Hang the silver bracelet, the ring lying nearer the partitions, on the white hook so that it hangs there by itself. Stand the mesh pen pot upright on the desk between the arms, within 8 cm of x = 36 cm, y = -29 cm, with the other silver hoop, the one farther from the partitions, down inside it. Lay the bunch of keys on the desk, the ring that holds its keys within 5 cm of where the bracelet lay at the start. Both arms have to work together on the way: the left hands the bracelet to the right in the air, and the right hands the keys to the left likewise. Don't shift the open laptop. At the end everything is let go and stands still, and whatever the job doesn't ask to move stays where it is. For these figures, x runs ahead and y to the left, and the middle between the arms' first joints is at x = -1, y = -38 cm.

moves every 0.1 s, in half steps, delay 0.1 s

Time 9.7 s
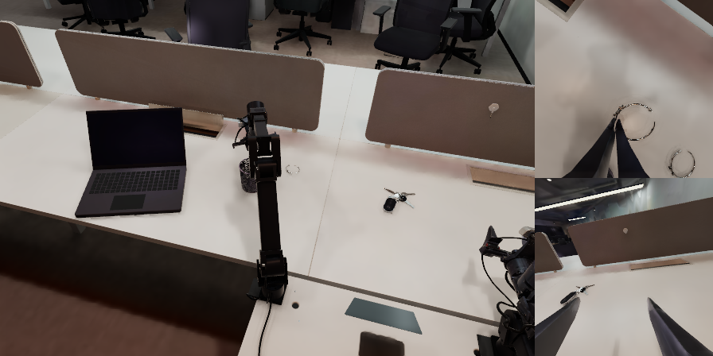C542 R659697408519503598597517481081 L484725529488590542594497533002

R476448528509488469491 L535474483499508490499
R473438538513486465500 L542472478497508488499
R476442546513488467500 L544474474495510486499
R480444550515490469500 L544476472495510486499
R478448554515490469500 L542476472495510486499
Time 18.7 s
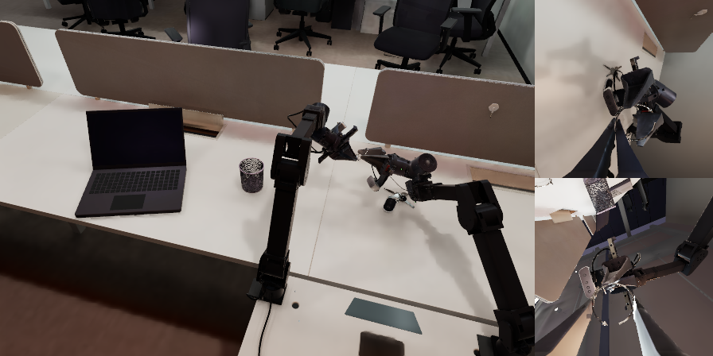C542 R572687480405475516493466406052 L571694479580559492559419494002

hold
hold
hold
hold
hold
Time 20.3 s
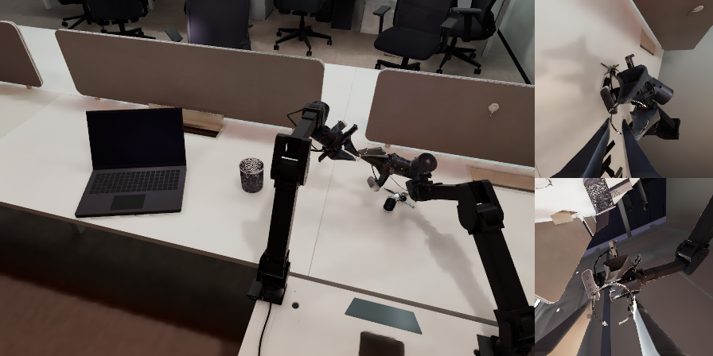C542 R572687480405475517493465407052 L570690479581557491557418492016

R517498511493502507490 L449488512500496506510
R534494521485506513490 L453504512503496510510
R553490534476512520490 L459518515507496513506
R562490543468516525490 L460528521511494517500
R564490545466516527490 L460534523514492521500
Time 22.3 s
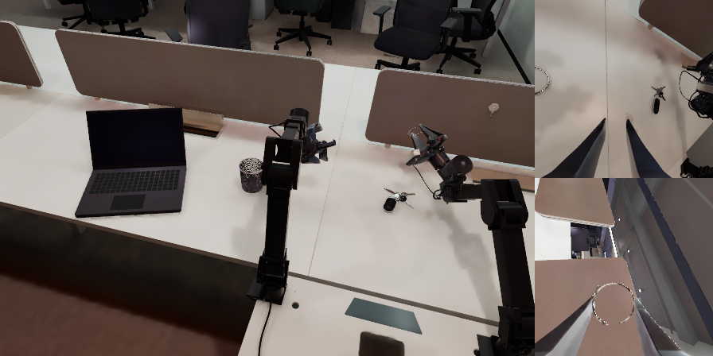C542 R629683509457460581518408464052 L546708493556577530583450474026

R576490518477514534490 L462532529520486520500
R578490518479514534490 L462532529520486520500
R578492516479516536490 L464530529520486520500
R577494514481516536490 L464530529520486520500
R575492512481516536490 L464528529520486520500
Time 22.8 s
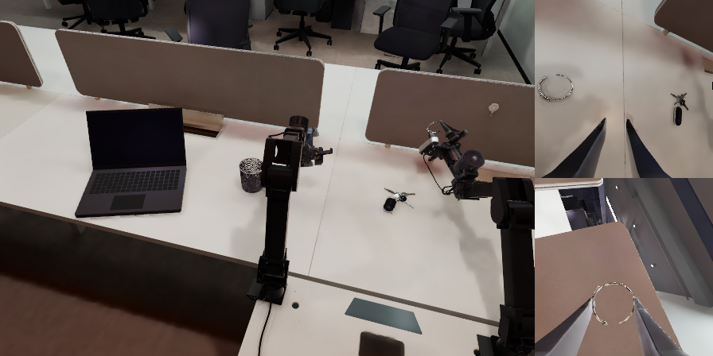C542 R647683514479467592538410477052 L541714496545578543589463473026

R577492510483514536490 L464528529520484520500
R577492508483516536490 L464526529520484520500
R577492506483516536490 L462526527522484520500
R577490504485516537490 L462526527522484518500
R576488502487516537490 L462524527522484518500
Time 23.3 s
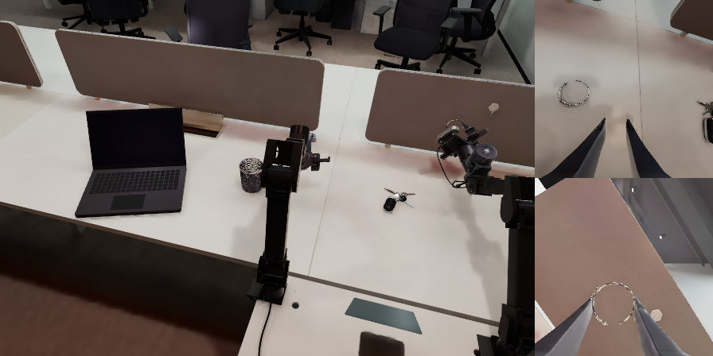C542 R665684516499479598557420484052 L536721500534576555594477474026

R578490502487518537490 L462522527522484518500
R576490500487518535490 L462522525520482518500
R546488498494510523490 L470514521513486515500
R540490499494508521490 L471516518511486513500
R540490499494508523490 L469520517511486513500
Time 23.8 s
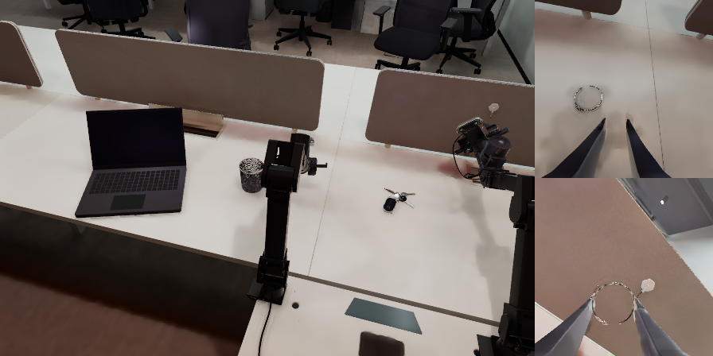C542 R680684516515492599572432483052 L533724503525571566596488477026

R544488498496510522490 L469522515511486513500
R532486497499508514490 L473514512509488511500
R524486498499506512490 L475510512509488509500
R520486498499504512490 L475512510507488509500
R522484498501506512490 L475514510507488509500
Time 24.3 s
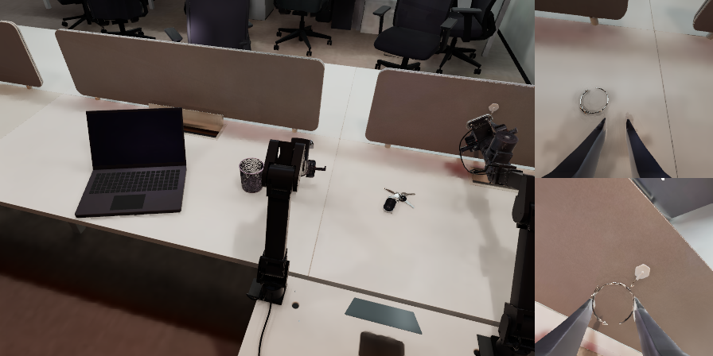C542 R687685516522499597578440482052 L531727504520568570597494479026

R522484498503506510490 L475512510507488507500
R518484499503504508490 L477510508507488507500
R516486499501502508490 L477510508505488508500
R516488499501504508490 L477512508505488508500
R516488499501504508490 L475512508505488508500
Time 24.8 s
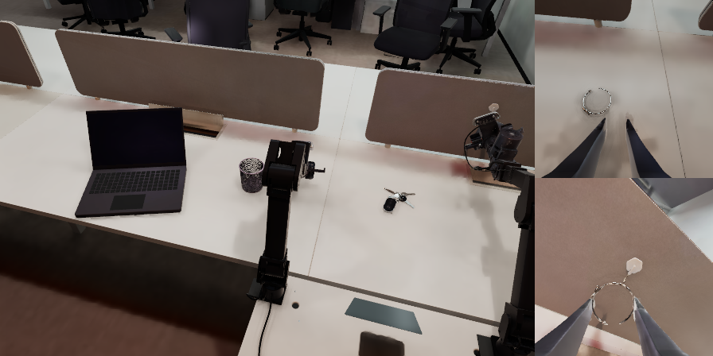C542 R692684515527503596581444479052 L530728505517566573598496480026

R508488499 L477508508505490508500
R504488500 L479506508502490506500
R500488500 L480506506502490506500
R500486500 L480508506500490506500
R500486500 L480506506500490504500
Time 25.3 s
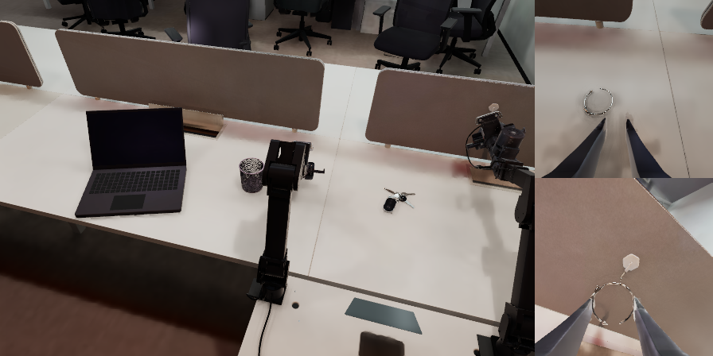C542 R693685515528504596581446479052 L530728505517566573598498480026

R500486500 L480506506500490504500
R500486500 L478506506502490504500
R500486500 L478506506502490506500
R500488500 L480506506502490504500
R500490500 L480506504500490504500
R500492500 L478506504500488504500
R500492500 L478506504500490504500
R500492500 L478506504500490506500
R500492500 L480506504500490506500
R500496500 L480508504500490504500
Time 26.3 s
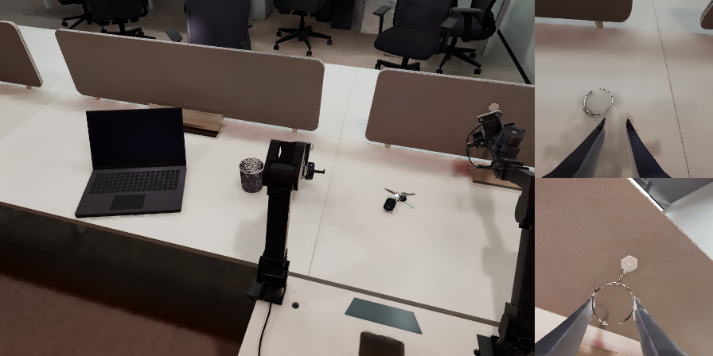C542 R693683515528503596582447478052 L530728505517566574598498480026

L478506506500490504500
L478506506500488504500
L480506504500490504500
R510508519 L481516534500490506500
R519518539 L481524562500490506500
R519534539 L481524558500490504500
R513544533492500503490 L479528536500490504500
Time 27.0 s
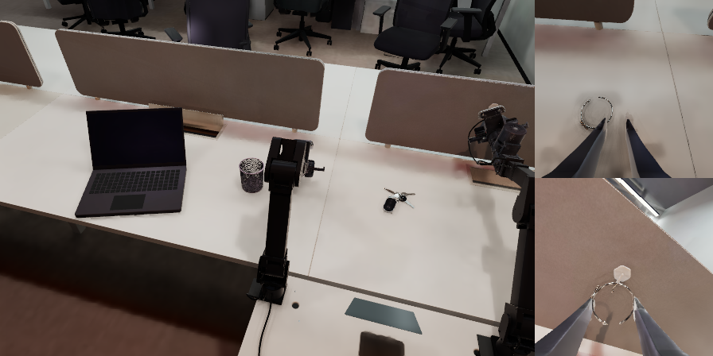C542 R696682520528499596581447476052 L530731513516566574598498481026

R507528534494498502490 L484532521500492504500
R507518532 L483530517502492504500
R506522526494500500490 L483520517504492504500
R503530518492500501490 L483512517504492504500
R503528510492500501490 L483510513502492502500
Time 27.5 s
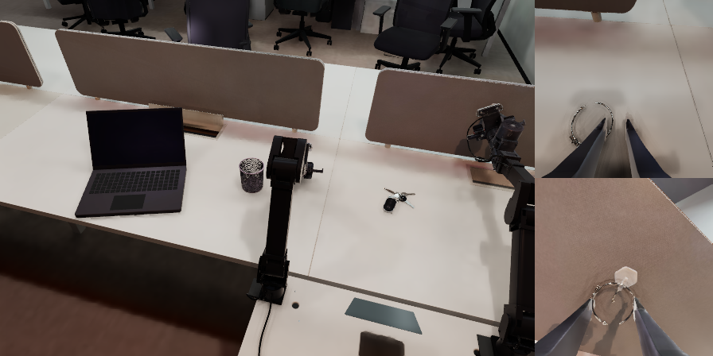C542 R698683526528500596581447476052 L530736515516566573598498480026

R500532506494500500490 L483510509502490502475
R500540504 L480508506500490504475
R500546504 L480510504500490504487
R498550504494500500490 L480510504500492504500
R498538502 L480510504500490504500
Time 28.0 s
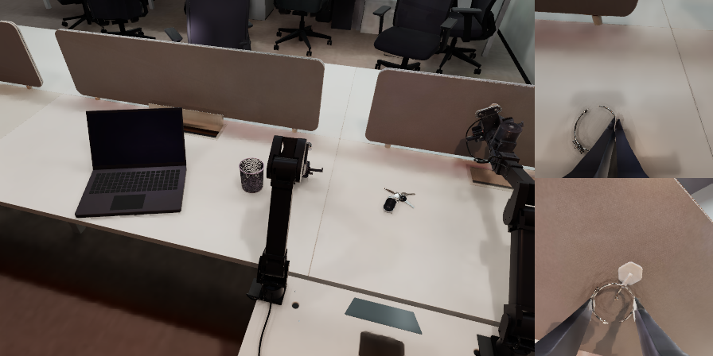C542 R698686526527500596582447477052 L530736516516565574598498480001

R498526502 L480510504500490504500
R498518502 L480498504500490504500
R500516502 L480486504500490504500
R498518502 L480470502498490504500
R498518502 L480460506500490504500
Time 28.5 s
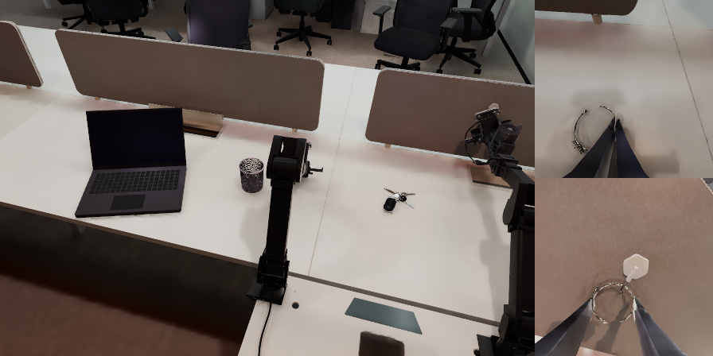C542 R698687526527501596582447477052 L530734516516567573598498480001

R498518502 L480462506502490504500
R500518502 L480482504500490504500
R498518502 L480486504500492504500
R498518502 L480482506502490504500
R500518502 L482480505502490504500
